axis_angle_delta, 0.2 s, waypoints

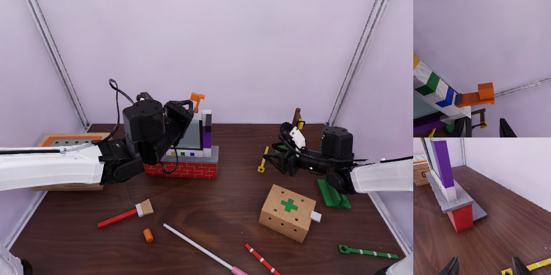R 377 -205 164, 60 76 -26, 80 -60 6, 53. L 365 45 328, 94 -34 -4, -10 -39 91, 34. Camera -158 -20 663, 77 2 -64, 2 -100 -1

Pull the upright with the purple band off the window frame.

right position: -0.2 4.0 -0.4; rotation: -0.25 0.45 0.86 12.1; gripper: 4.6
left position: -0.8 1.1 0.6; rotation: 0.50 -0.76 -0.42 10.5; gripper: 3.4
